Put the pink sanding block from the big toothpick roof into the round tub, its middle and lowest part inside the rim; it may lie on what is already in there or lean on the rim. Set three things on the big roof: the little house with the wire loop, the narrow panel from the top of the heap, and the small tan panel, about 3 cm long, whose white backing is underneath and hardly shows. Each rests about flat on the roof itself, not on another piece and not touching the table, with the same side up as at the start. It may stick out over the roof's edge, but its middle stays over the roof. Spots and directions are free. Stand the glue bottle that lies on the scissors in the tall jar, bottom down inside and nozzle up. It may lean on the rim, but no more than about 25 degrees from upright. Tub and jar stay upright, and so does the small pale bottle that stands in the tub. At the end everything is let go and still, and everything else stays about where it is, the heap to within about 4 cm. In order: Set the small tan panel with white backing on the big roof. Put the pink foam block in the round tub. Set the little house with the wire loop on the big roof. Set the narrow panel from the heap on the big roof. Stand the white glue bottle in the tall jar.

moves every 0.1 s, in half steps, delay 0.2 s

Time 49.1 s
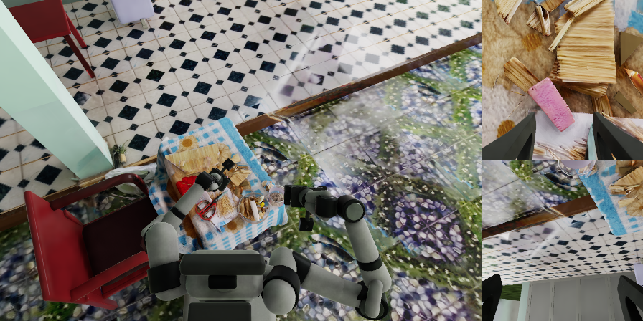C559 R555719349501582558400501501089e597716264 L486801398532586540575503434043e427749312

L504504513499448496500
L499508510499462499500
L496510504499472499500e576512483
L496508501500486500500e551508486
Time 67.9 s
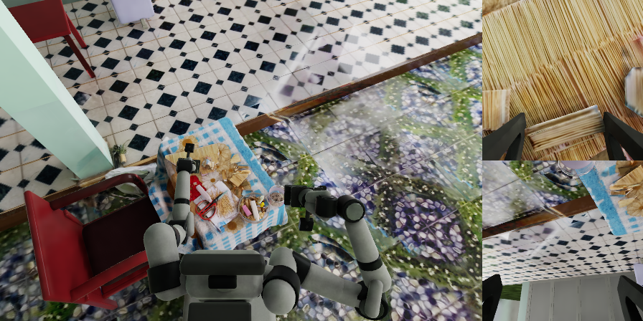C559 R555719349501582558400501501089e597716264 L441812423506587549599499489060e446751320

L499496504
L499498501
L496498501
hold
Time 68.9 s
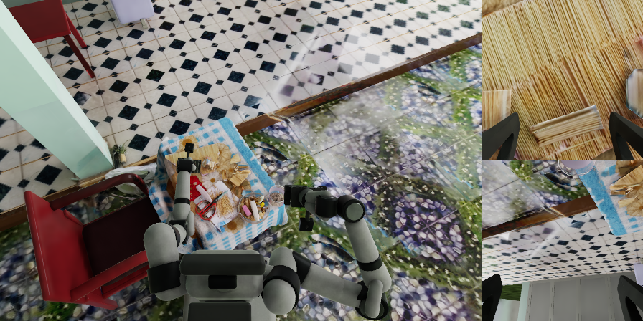C559 R555719349501582558400501501089e597716264 L441812423505587549599501489069e445751320

L514454469491550528500
L510468459488556534475
L503480455487556535475
L502482456488556534488
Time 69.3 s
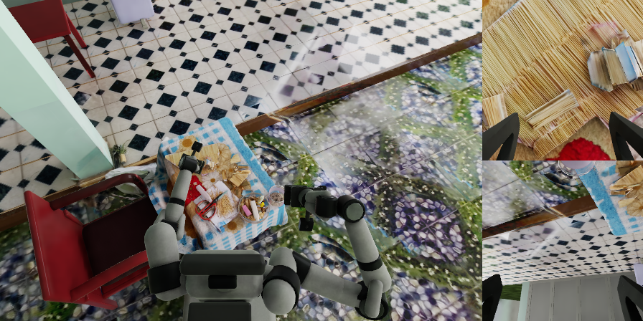C559 R555719349501582558400501501089e597716264 L446804419506590544591513460063e435748319

L503480460488556534500
L504484465488558534500
L509482466490558532500
L509482466490558532500
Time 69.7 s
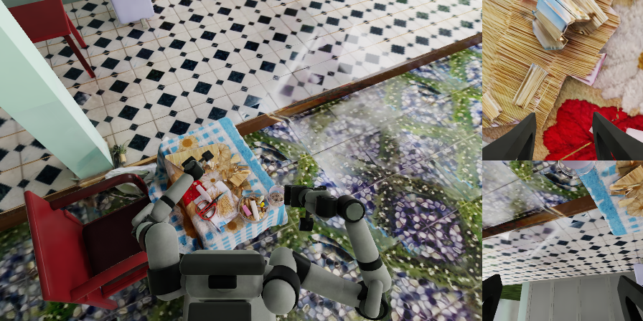C559 R555719349501582558400501501089e597716264 L449802410501594535566525430043e421739319

L512484466490558532500
L511484469490558532500
L514486466488558534500
L516488465488558534500
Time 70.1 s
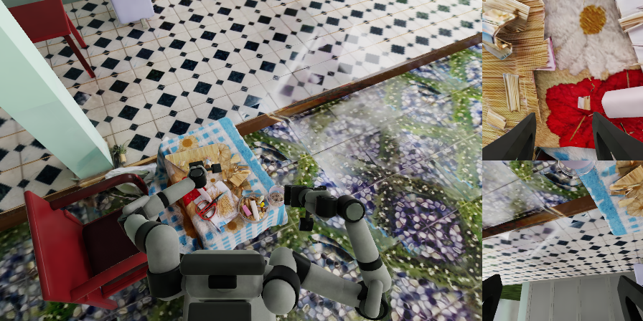C559 R555719349501582558400501501089e597716264 L454800401492596528517529406043e414723322

L516490465489558531500
L514492460489558531500
L517492458488556534500
L523496455489552531500
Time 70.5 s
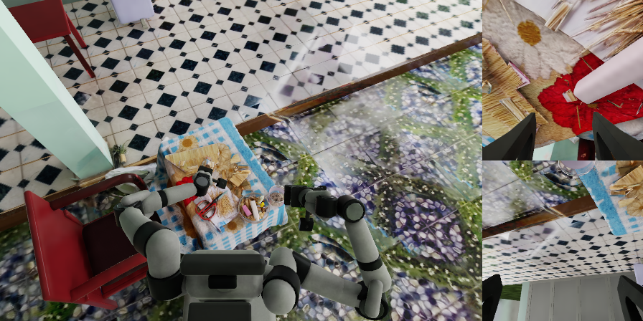C559 R555719349501582558400501501089e597716264 L458800395483595526475522406043e414713324

L527498459490548527500
L523502469494536520500
L516508476496526513500
L507504487497512506500
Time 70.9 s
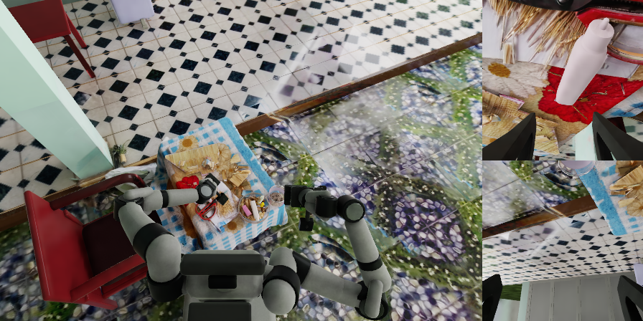C559 R555719349501582558400501501089e597716264 L462800385472592528436505423043e416705326

L501502493
hold
L499500496
L499500496
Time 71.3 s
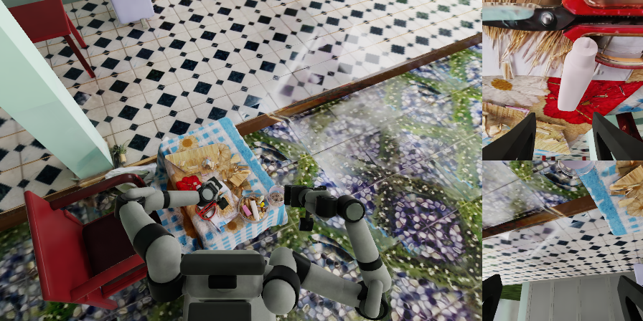C559 R555719349501582558400501501089e597716264 L463801383472591530430501429043e417704327

L499500496
hold
hold
hold
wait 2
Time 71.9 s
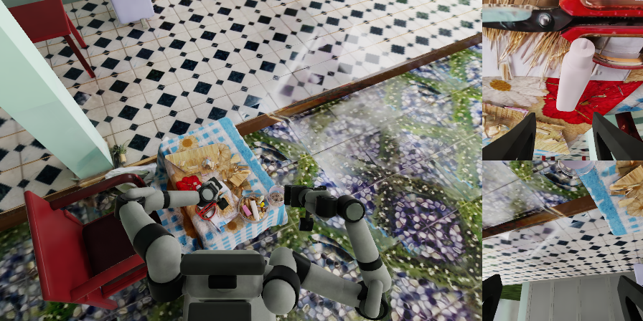C559 R555719349501582558400501501089e597716264 L463801383471591529430501429043e416704327

L489512497500510503500
L477522497500522503500
L479538498500520500500
L476544507501510501500
L490544501
L501542496
